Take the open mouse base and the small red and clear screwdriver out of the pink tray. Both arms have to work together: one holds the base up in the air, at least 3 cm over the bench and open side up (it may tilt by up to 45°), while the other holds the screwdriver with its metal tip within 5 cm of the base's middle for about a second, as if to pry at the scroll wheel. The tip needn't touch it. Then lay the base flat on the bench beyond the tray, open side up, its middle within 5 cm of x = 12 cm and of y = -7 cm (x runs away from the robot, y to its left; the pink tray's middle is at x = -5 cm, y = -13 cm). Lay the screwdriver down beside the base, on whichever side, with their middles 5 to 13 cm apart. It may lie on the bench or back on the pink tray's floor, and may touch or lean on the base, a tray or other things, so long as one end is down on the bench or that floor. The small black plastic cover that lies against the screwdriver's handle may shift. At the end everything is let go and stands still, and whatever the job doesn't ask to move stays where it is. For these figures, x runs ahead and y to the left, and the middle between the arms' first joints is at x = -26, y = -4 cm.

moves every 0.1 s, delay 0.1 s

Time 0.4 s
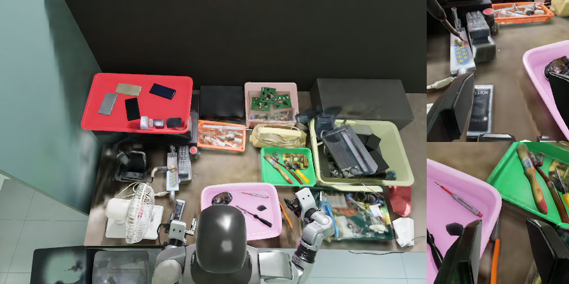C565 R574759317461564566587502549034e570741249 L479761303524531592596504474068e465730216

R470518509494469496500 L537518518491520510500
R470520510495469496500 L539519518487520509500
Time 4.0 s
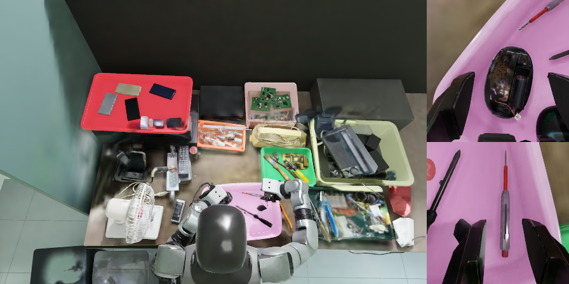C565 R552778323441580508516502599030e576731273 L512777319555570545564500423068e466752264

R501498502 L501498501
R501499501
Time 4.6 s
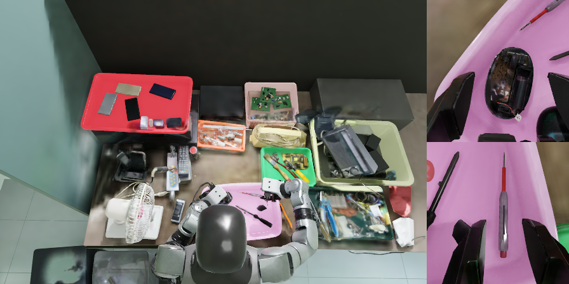C565 R552777324440580509517502599030e576731273 L512777319555570546564500423068e466752264

R501499501
R501499501
R501499501
hold
R498505501500501498500 L502507501498501502500
R494511502500500496500 L504514502495501505500
R492518502499500495500 L504521501493501508500
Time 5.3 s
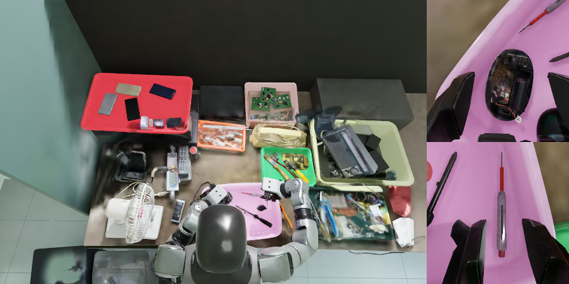C565 R552778324441580510518501598030e576731274 L513777320555571545563500422068e467752265

R491522500499499494500 L503525500492501509500
R495522499499500495500 L500524500492501509500
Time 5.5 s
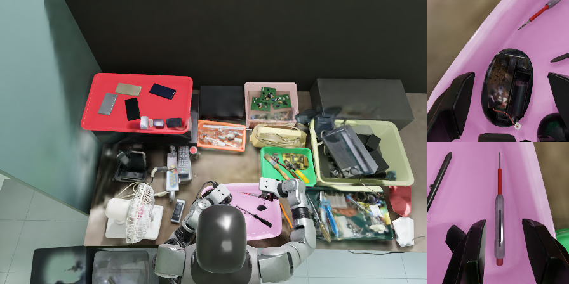C565 R550780325443581510518501598030e575732274 L515780320553574541562499422068e469752268

R497520498499499496500 L499522500493500509500
R498515498 L498517499495500507500
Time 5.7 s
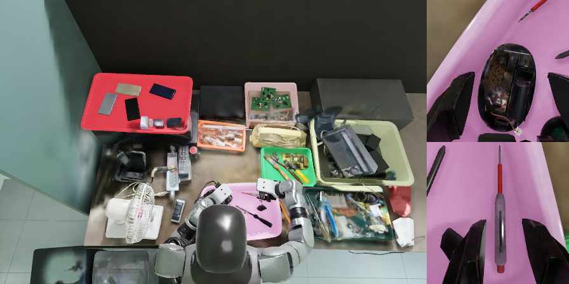C565 R550784325445583510519501598030e574733275 L515784320549579537561499421068e470751270

R498512498 L498513499496500505500
R498508498 L496508500498499504500
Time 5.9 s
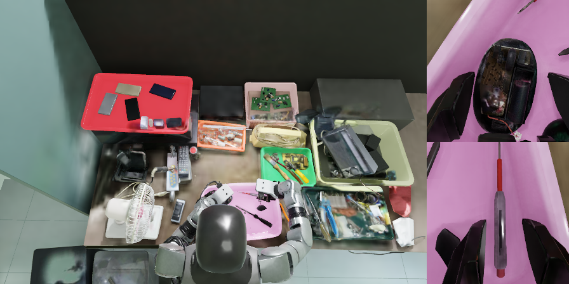C565 R550786325445583510519501598030e573733275 L515787319547581534561498421068e471751271

R498505498e501497503 L497504501
R498503498e502497502 L498502501
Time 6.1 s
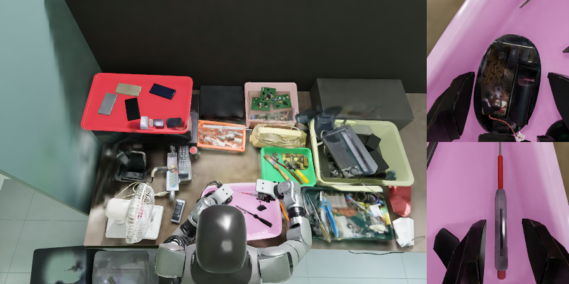C565 R550787325446584510519501598030e573733276 L515788319546582533561498421068e471751271

R497502498 L498501501
R497502498 L498501502
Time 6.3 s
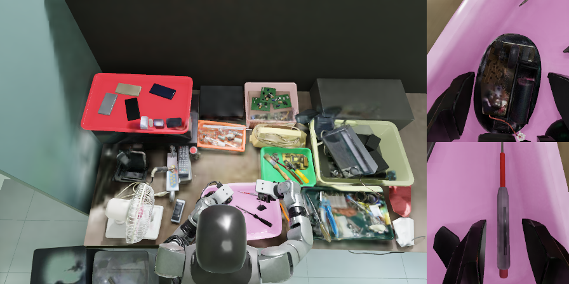C565 R550787325446584510518500598030e573732276 L515788319545583533562498421068e471751271

R498501498 L498501502
R498501499 L498501502
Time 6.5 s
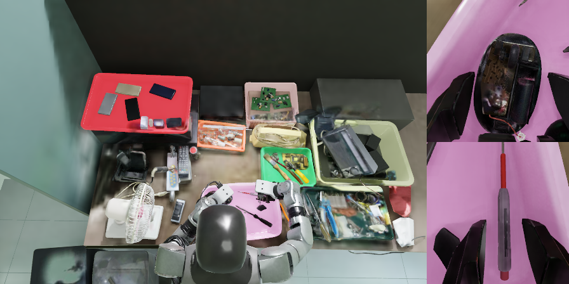C565 R550787325446584509518500598030e573732276 L515788319545583533562498421068e471751271

R498501499 L498501502
R499501499 L498501502
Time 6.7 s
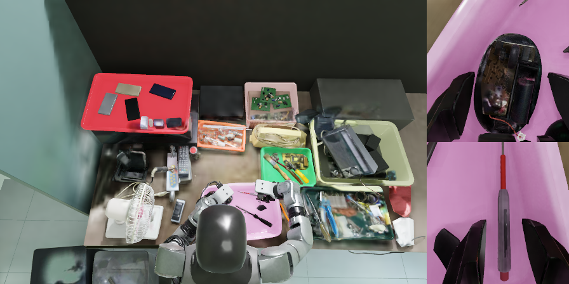C565 R550787325446584510518500598030e573732276 L515788319545583533562498421068e471751271

R499501499 L498501501
R499501498
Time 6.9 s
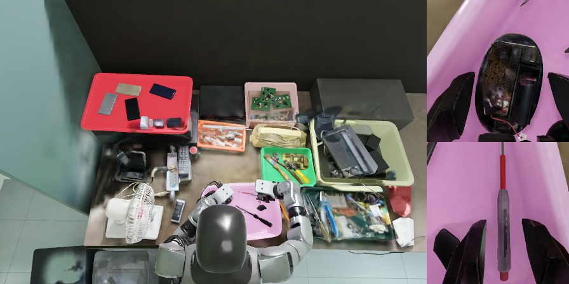C565 R550787325446584510518500598030e573732276 L515788319545583534562499421068e471751271

R499501498
R499501498
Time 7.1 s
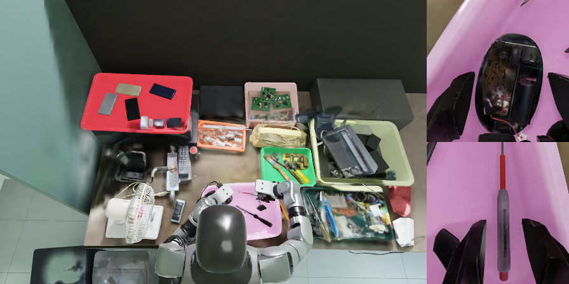C565 R550787325446584510518500598030e573732276 L515788319544583534562499421068e471751271

R499502498
R499502498
R499502498499499500471 L499500500500500500460
R499502498499499500471 L499500500500500500460
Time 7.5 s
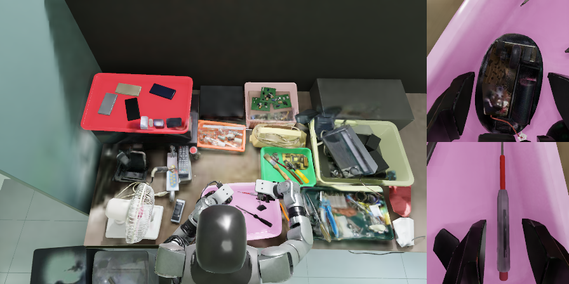C565 R550787325446584510518500598023e573732276 L515788319544583534562499421063e471751271

R499502498499499500484 L500500499500500500460
R498501499499499500491 L500500499500500500460
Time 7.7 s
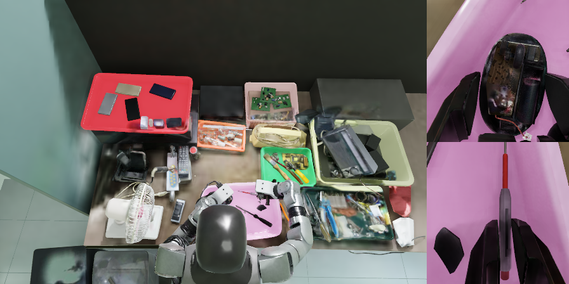C565 R550787325446584509518501598010e573732276 L515788320544583534562500421057e471751271

R498501499499500500491 L500500499500500499460
R498501499500500500491
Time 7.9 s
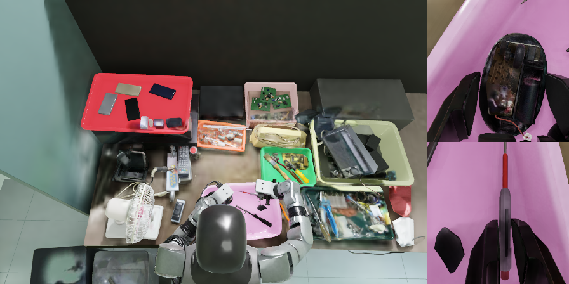C565 R550787325446584509518501598010e573732276 L515788320544583534562500421057e471751271

R498491499 L501492500501500498490
R498481499 L500483500503500496490
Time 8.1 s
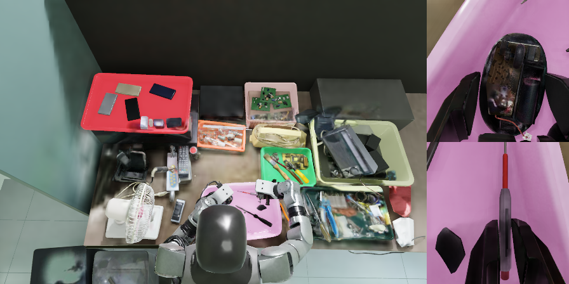C565 R550787325446584509518501598010e573732276 L515788320544583535562500421057e471751271

R497469500499501500491 L500473502505500493490
R493464502499502500491 L501467504506500491490
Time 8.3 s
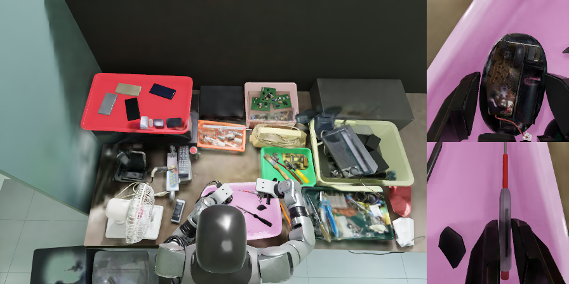C565 R550783326447584510518500598010e575731275 L514785320546581536562501421057e471751271

R491467503499503500491 L502470506506500491490
R491473503499504500491 L501475506505500492490
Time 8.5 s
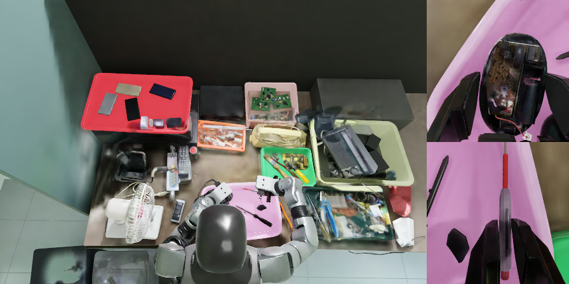C565 R549777326447584510520500598010e576730275 L514780321549578540562501422057e470751271

R494484503 L501484505503501495490
R497492501e504494502 L501491502501501497490
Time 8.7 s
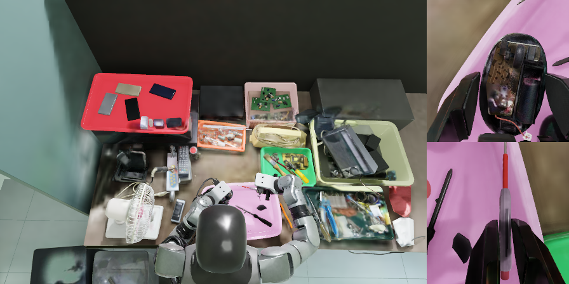C565 R547773327447584511522501598010e577729275 L514776322552575542562501422057e469751271

R499498500e503495501 L502496501
R498500499 L502497500
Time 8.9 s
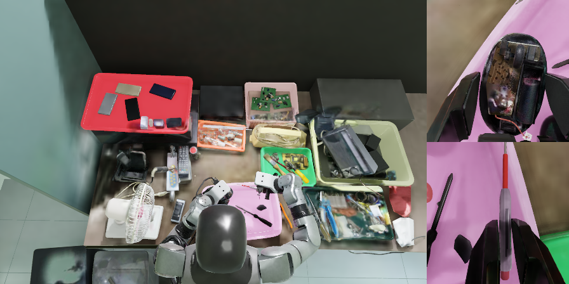C565 R548771327447584511523501597010e577728275 L514775322552574542562501422057e469751271

R498501499 L502497500
L502497500
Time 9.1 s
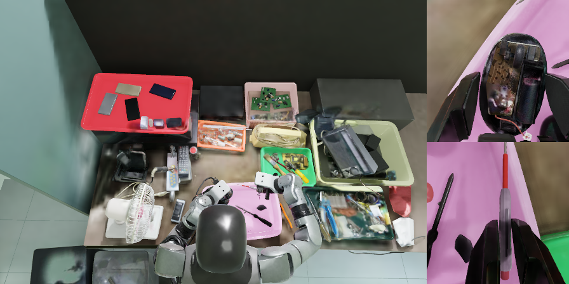C565 R547771327447584511523501597010e578727275 L514775322552574542562501422057e469751272

L502497500
L502497500
L502497500
L502498500
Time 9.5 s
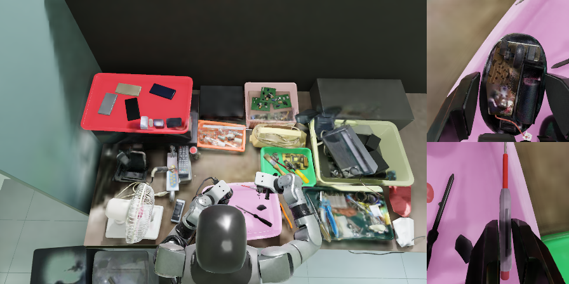C565 R547771327447584511523502597010e578727275 L514775322553574542562500422057e469751272

L501498500
L501498501
L501498500
L501498500
R498496503500503499491 L501497507500500500490
R495492506500505498491 L500497513499500501490
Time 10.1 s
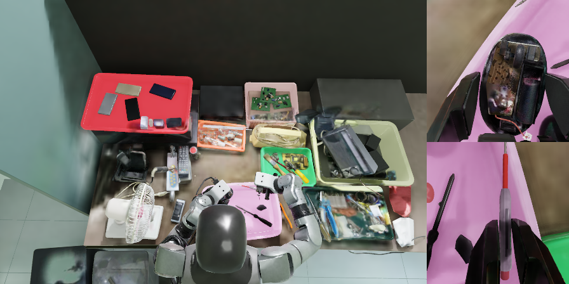C565 R547771327447584511523501597010e578727276 L514775322553574542562500421057e469751272

R491488509500510497491 L498498523497499503490
R488486511499513497491 L497500528495499503490
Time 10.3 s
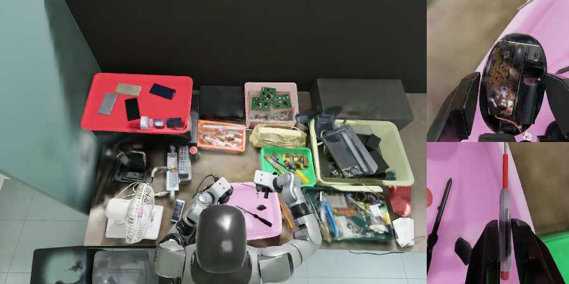C565 R546769328448585513526501596010e578727276 L514774326552574542562502421057e470750275

R485489513498514497491 L496502533494499504490
R484491514498515497491 L496503535493499504490
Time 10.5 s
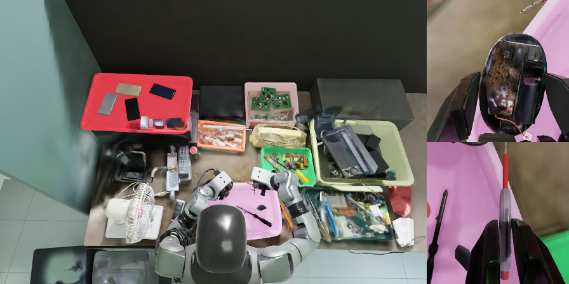C565 R544767331451585517533501594010e576727279 L514773331550576541562502422057e471747281

R484497513498514497491 L496504534494499504490
R484500513498512497491 L496505532494498504490
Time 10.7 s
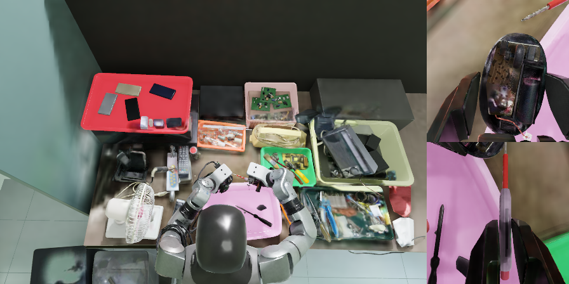C565 R541765334453586520541501591010e574727282 L514774337547579539562501422057e472744286

R485504511498508498491 L497504524495499503490
R486506510498506498491 L498503519496499502490
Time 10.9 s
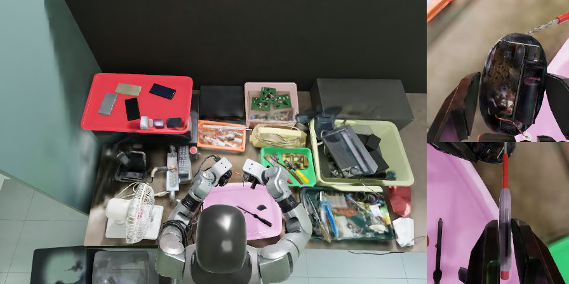C565 R537764336455587522547501589010e571727285 L513774343544582537563501422057e473740291

R490507507499504498491 L499501510
R492505506 L500499505
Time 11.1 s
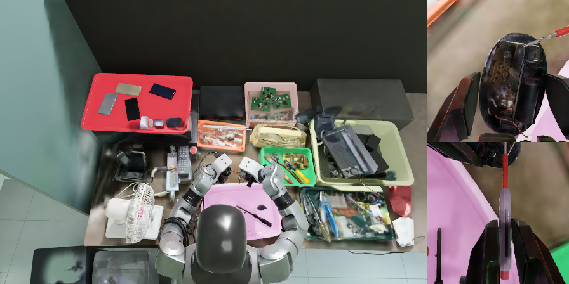C565 R535765338457587523549502587010e569727287 L512775345542584535563501423057e474738293

R497504503 L502497502
R498501502 L502496503
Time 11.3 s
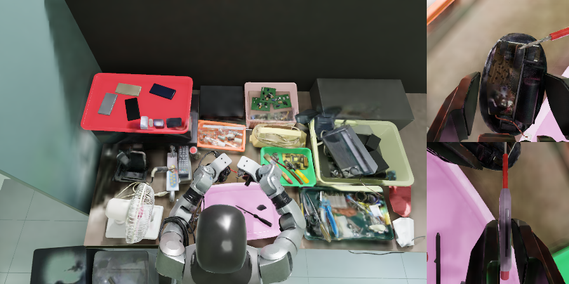C565 R534766338458588523551502586010e567727287 L512776346542584535564500423057e475738293

R498500501 L502496503
R498500501 L502495503
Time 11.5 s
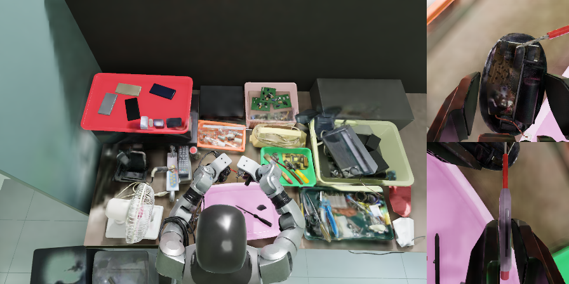C565 R534767339458588523551502586010e567727288 L512776346542584535564500423057e475738293

R498500501 L503495503
R498500501 L503495503
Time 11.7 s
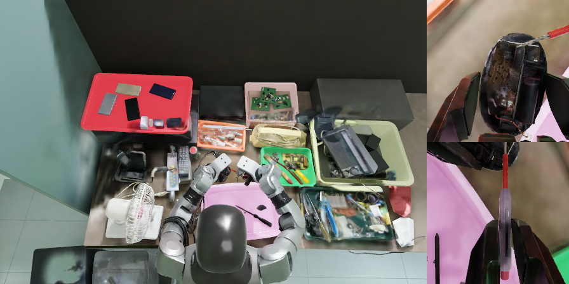C565 R534767339458588523551502586010e567727288 L512776346542584535564500423057e475738293

R497499501 L502495503
R497499501 L502494503
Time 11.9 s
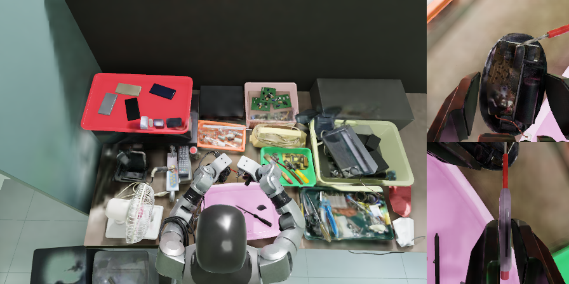C565 R534767339458588523551502586010e567727288 L512776346542584534564500423057e475738293

L502494503
L502494503
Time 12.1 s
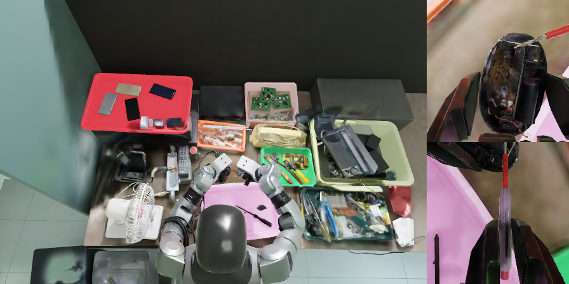C565 R534767339458588523551502586010e567727288 L512776346542584534563500423057e475738293

L502494503
L503494503
L503494503
L502494503
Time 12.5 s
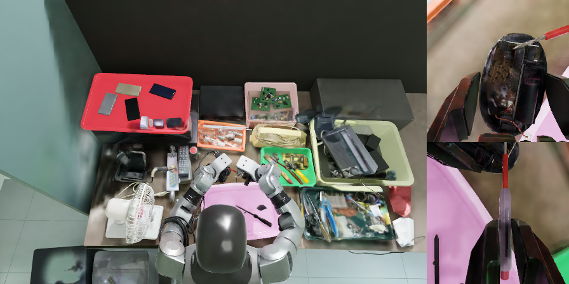C565 R534767339458588523551501586010e567727288 L512776346542584534563500423057e475738293

L502495503
L502494503
L502494503
L502494503
L503494503
L503494503
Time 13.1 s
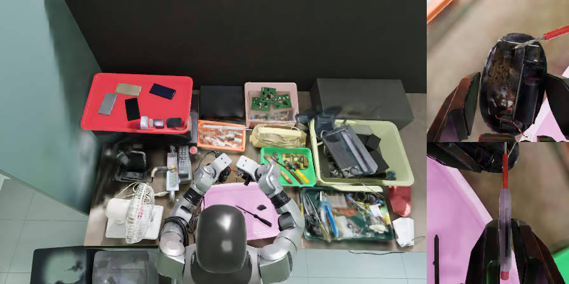C565 R534767339458588523551501586010e567727288 L512776346542584534563500423057e475738293

L502496502
L501497501
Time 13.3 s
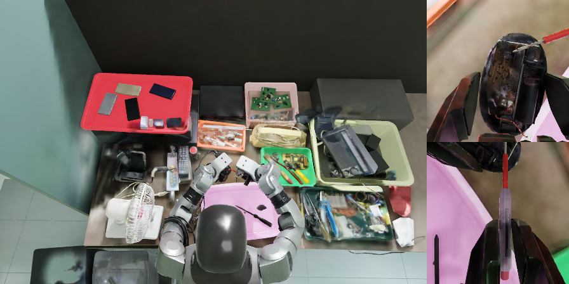C565 R534767339458588523551501586010e567727288 L512776346542584535563500423057e475737294

L501497501
L501497501
L501498501
